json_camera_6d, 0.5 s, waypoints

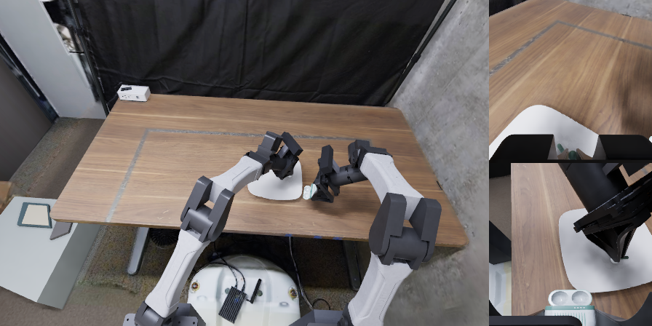R 244 100 859, -73 27 63, 28 -72 63, 58. L 173 38 954, 77 9 64, 41 69 -59, 9. Camera 826, 3 -62 -78
{"right": {"position": [0.244, 0.100, 0.859], "rotation": [-0.629, -0.633, -0.452, 0.276, -0.725, 0.631], "gripper": 0.058}, "left": {"position": [0.173, 0.038, 0.954], "rotation": [0.495, -0.714, -0.495, 0.411, 0.694, -0.591], "gripper": 0.009}}

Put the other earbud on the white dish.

{"right": {"position": [0.245, 0.099, 0.858], "rotation": [-0.618, -0.638, -0.460, 0.279, -0.725, 0.630], "gripper": 0.048}, "left": {"position": [0.173, 0.027, 0.957], "rotation": [0.492, -0.733, -0.470, 0.502, 0.679, -0.535], "gripper": 0.004}}
